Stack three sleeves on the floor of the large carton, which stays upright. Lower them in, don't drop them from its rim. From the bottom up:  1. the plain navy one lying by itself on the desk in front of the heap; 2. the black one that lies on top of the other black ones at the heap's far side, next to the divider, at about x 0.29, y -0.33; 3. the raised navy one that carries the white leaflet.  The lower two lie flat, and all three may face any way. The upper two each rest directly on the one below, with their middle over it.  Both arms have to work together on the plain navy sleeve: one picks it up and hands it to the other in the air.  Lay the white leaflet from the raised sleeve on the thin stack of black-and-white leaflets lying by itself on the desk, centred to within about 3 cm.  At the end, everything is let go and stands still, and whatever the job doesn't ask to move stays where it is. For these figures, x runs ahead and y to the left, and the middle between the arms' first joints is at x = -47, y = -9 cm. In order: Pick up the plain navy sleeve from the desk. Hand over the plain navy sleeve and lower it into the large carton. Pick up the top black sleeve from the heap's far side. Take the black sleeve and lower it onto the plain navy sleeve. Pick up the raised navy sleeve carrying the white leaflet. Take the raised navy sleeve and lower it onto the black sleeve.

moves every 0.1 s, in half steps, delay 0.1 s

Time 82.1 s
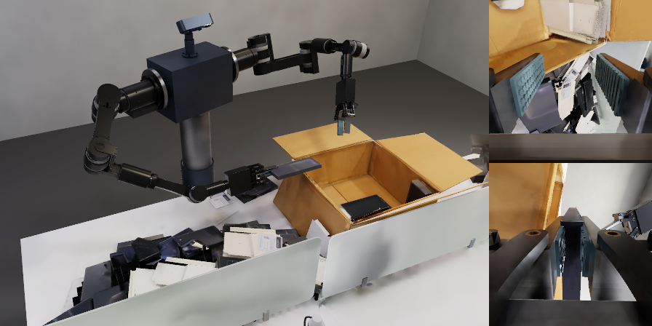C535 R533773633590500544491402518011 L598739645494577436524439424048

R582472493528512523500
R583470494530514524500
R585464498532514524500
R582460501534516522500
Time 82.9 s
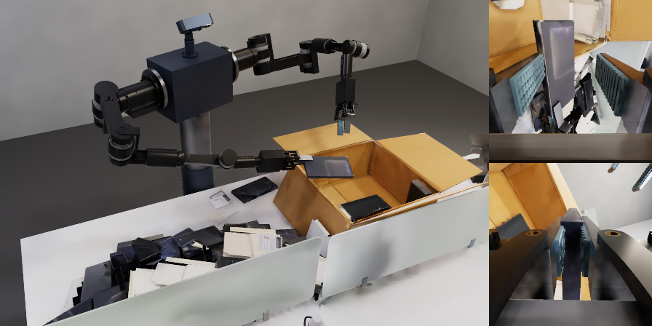C535 R566759631595515526523408467011 L598739645494577436524439424048

R552458514532520515500
R542462513531520514500
R536462514525518511500
R531466514523516510500
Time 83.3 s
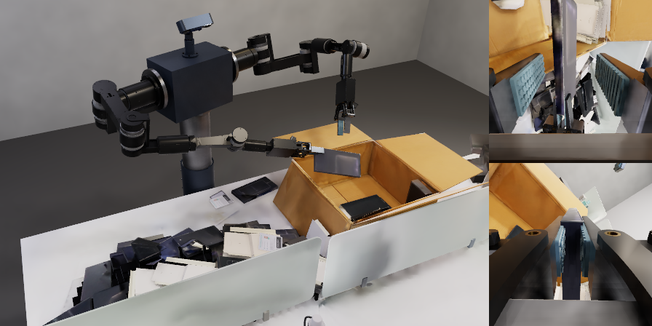C535 R577751633596521516526423441011 L598739645494577436524439424048

R523470513522516509500
R518474513519514506500
R512480511514512505500
R509486508510508504500
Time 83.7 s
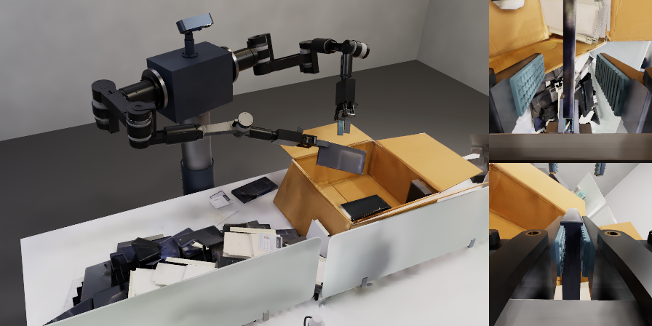C535 R581745635596525508523436427011 L598739645494577436524439424048

R505492507504504501500
hold
hold
hold
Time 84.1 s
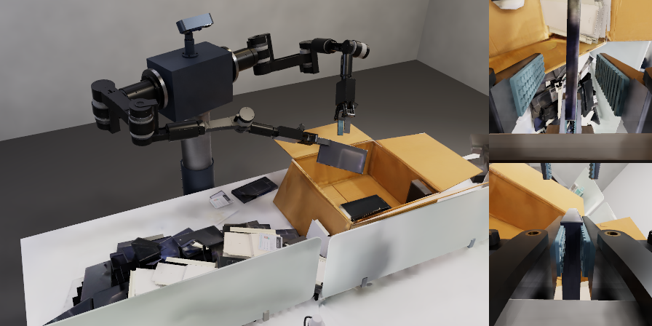C535 R582744636596526506521438424011 L598739645494577436524439424048

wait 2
L499516486499506504500
L496550453495518514500
L495578431493522520500
L494570441492514517500
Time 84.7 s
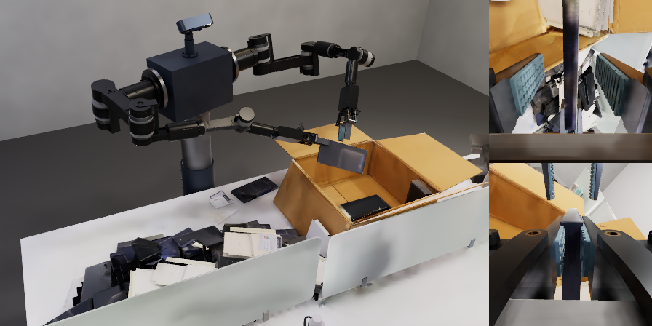C535 R582744636596526506521438424011 L597745639484574435521438424048

L494534476496504507500
L500506494
hold
hold
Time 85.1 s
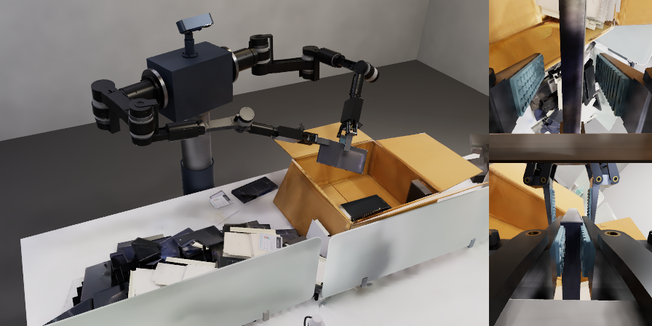C535 R582744636596526506521438424011 L597752634477572434521438425048

hold
L500500500500500500460
L500500500500500500460
L500500500500500500471
L500500500500500500491
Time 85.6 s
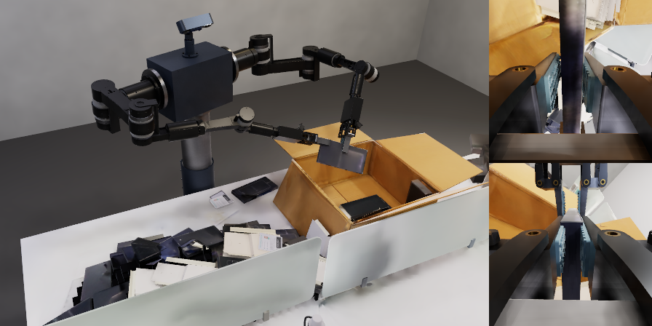C535 R582744636596526506521438424011 L597752634477572434521438425015

hold
hold
hold
hold
R500500500500500500540
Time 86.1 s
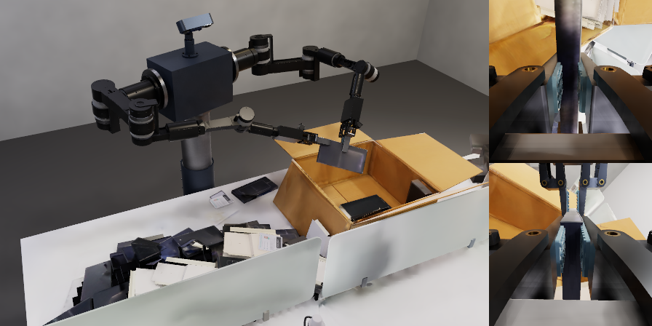C535 R582744636596526506521438424011 L597752634477572434521437425011

R500498500500500500540
R500500500500500500540
R501500499500500500521
R500500500500500500508
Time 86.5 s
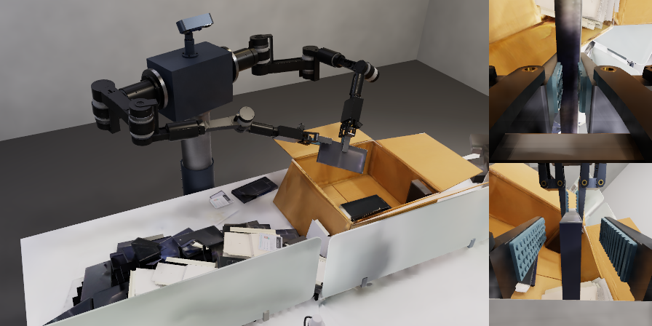C535 R582744636596526506521439424054 L597752634477572434521437425011

hold
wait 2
L511518499503496497500
L547564499507486493500
L587620502512476487500
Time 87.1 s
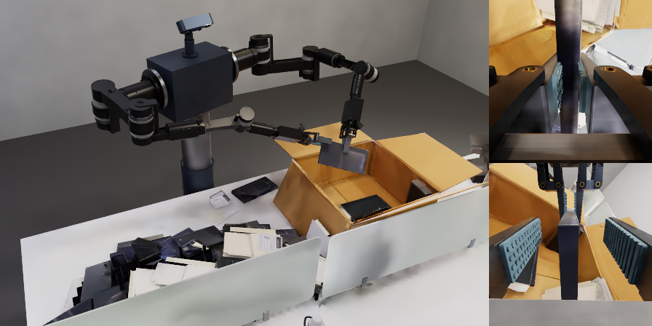C535 R582744636596526506521439424058 L600755634480573434523438425011

L613660512516470479500
L615672525516470476500
L608672535514474475500
L590650540511480475500
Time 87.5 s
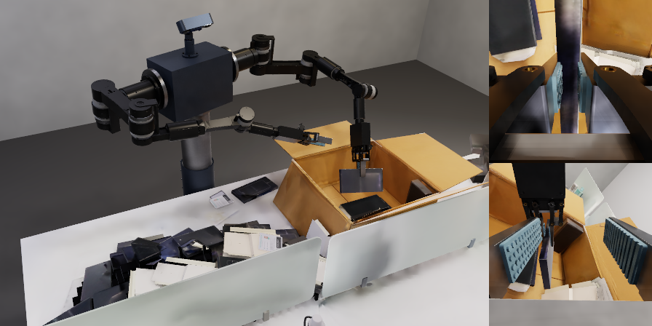C535 R582744636596526506521439424058 L623788637505580441530442424011

L563612535507488480500
L535568521505494486500
L512526508503498494500
L501504501
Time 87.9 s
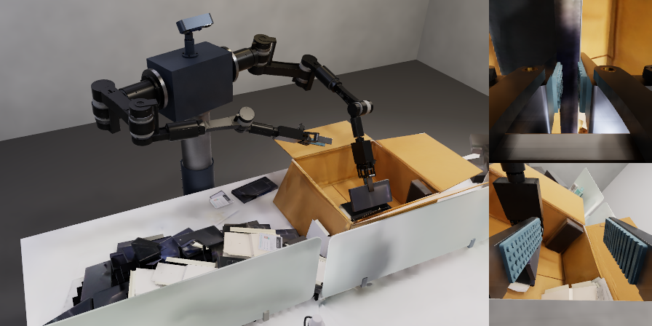C535 R582744636596526506521439424058 L634808643520582446529442424011

hold
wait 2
L499510504
L496520510
L493522510
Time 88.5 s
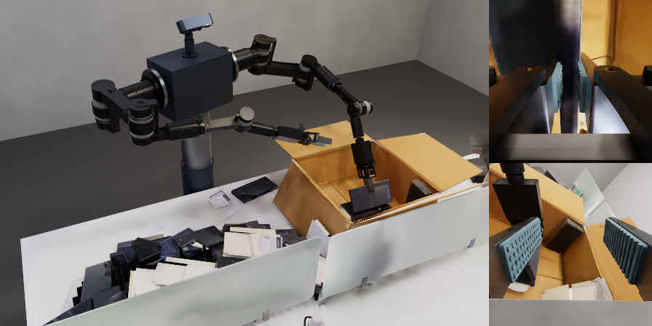C535 R582744636596526506521439424058 L634809643521581446529442424011

L497512506500500500539
L500502503500500500539
L500500500500500500530
L500500500500500500511
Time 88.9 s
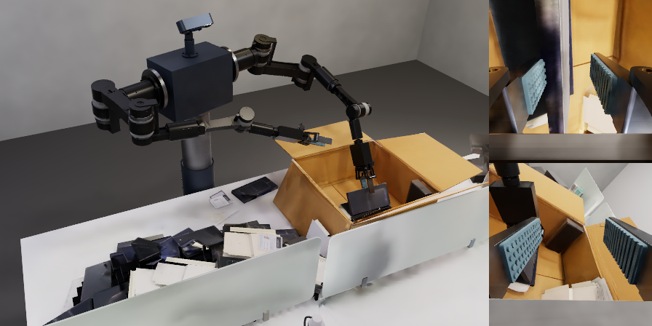C535 R582744636596526506521439424058 L634812645521582446529442424043

L496508507501500501500
L492516517504500501500
L491518522506500503500
L494518522506500503500
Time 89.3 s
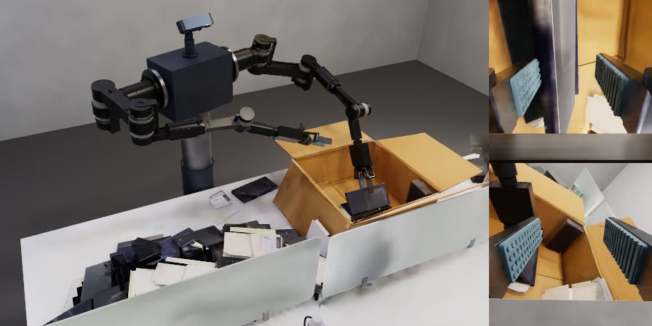C535 R582744636596526506521439424058 L633814647520583447529444423048

L494518522506500503500
L494514516
L494512516504500501500
L494514519506500503500
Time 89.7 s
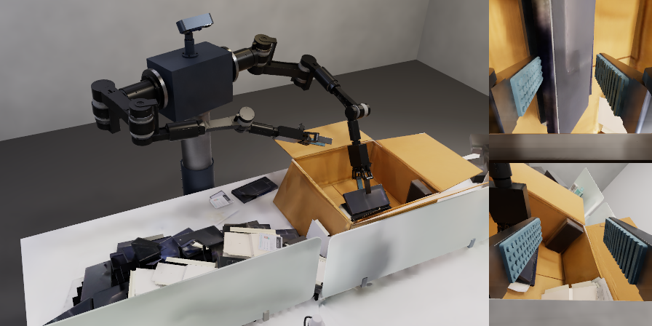C535 R582744636596526506521439424058 L631817651519585450530447421048

L492514517
L494514516504500501500
L495512514
L495510512504500501500
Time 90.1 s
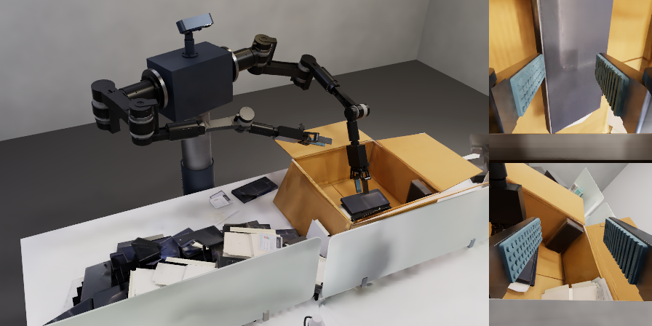C535 R582744636596526506521439424058 L630820654518587453531450419048

L495510512
L495508509
L496506507501500501500
L499492504
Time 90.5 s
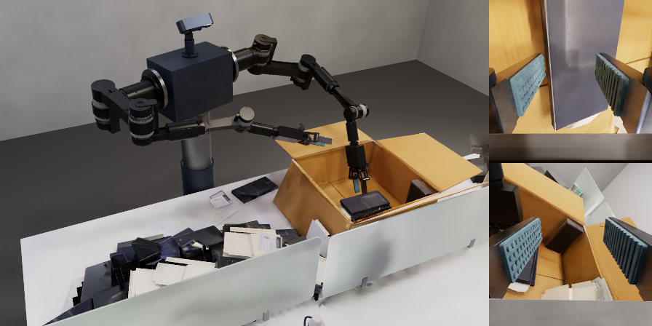C535 R582744636596526506521439424058 L629822656517588455531452418048

L499478501
L500472503
L500476503
L501486501
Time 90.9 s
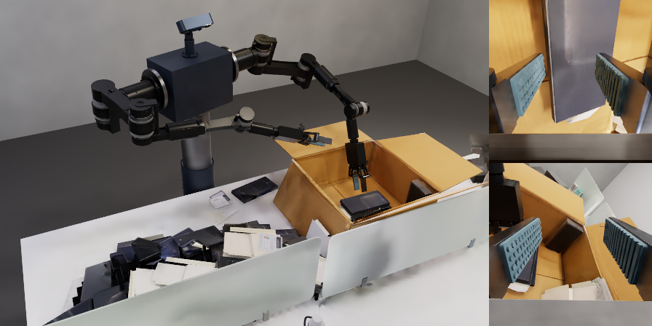C535 R582744636596526506521439424058 L629818657517588455531452418048

L500496500
hold
hold
L497478492499500501500
L486418471493502505500
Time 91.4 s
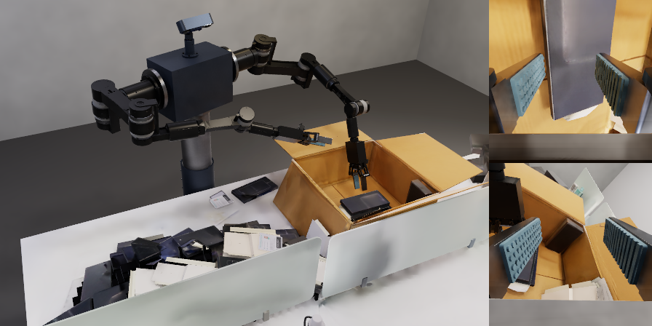C535 R582744636596526506521439424058 L629816657517588455531452418048

L466346448486504509500
L443294441481508512500
L421262448478514513500
L402258469478518513500
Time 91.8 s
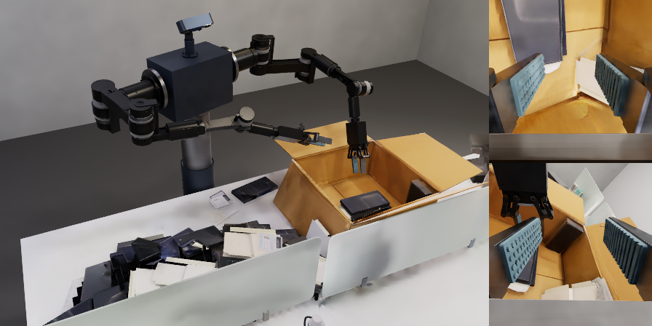C535 R582744636596526506521439424058 L619782647508584446531446422048

L396284490484520509500
L410336505488518505500
L441400509492512503500
L479462505497506500500
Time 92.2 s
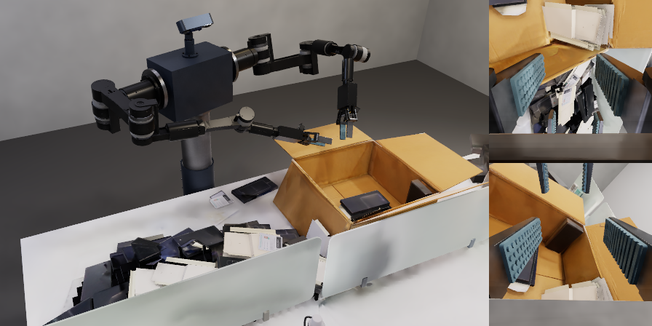C535 R582744636596526506521439424058 L599741645495577436525439425048

L496492502
hold
hold
hold
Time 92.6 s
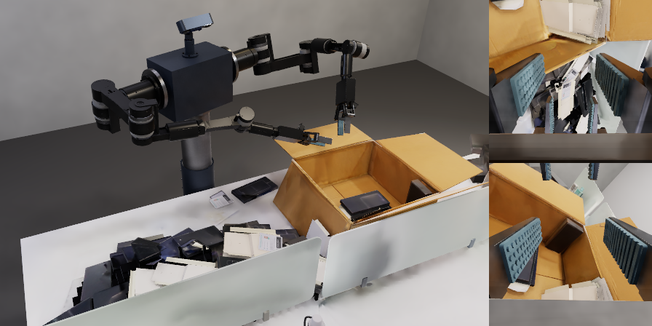C535 R582744636596526506521439424058 L598739645494577436523439424048

hold
hold
hold
hold
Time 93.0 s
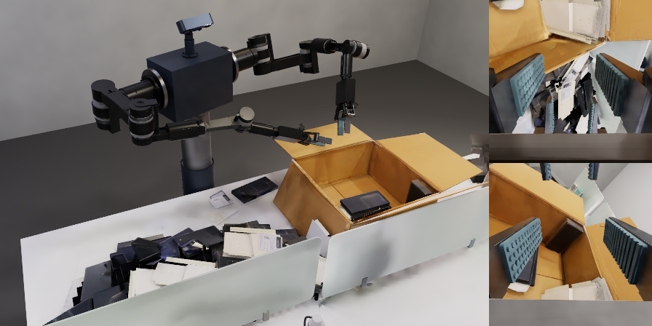C535 R582744636596526506521439424058 L598739645494577436523439424048

hold
hold
hold
hold
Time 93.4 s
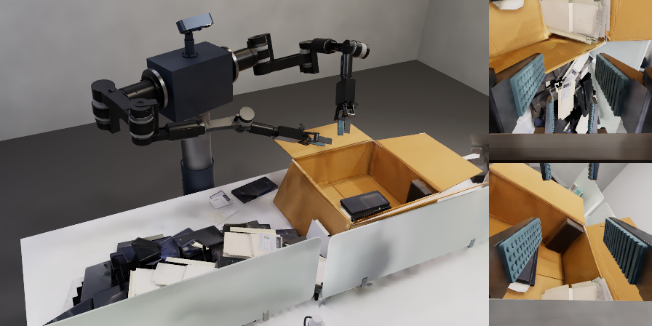C535 R582744636596526506521439424058 L598739645494577436523439424048

hold
hold
hold
hold
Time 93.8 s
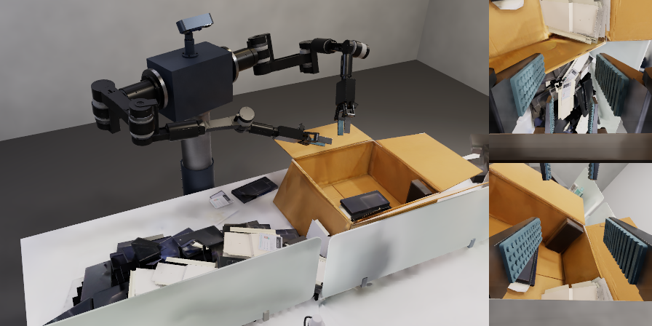C535 R582744636596526506521439424058 L598739645494577436523439424048

done
